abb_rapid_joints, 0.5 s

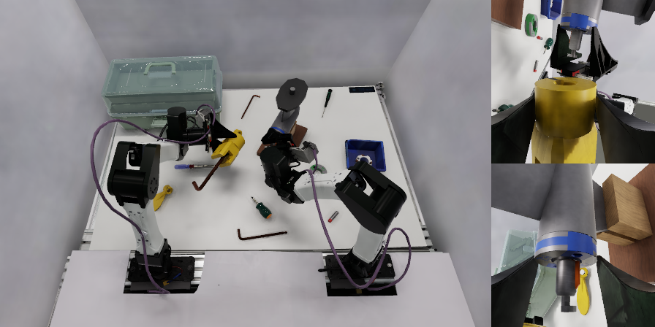R joints 48 103 47 39 63 76, 392 -64 152, 96 -27 -12, -23 -44 -87, 64. L joints -8 112 59 26 71 -72, 374 82 155, 17 -97 -15, 16 -13 98, 63. Camera -167 25 946, 50 2 -87, -1 -100 -2
T_ROB_R: MoveAbsJ [48.4,102.8,47.4,38.9,63.0,75.9], vmax, fine, tool0;
T_ROB_R: g_MoveTo 63.7;
T_ROB_L: MoveAbsJ [-7.8,112.3,59.4,26.5,70.7,-72.4], vmax, fine, tool0;
T_ROB_L: g_MoveTo 62.5;

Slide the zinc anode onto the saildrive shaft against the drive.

T_ROB_R: MoveAbsJ [48.0,102.5,47.2,38.8,62.6,76.4], vmax, fine, tool0;
T_ROB_R: g_MoveTo 81.3;
T_ROB_L: g_MoveTo 21.0;
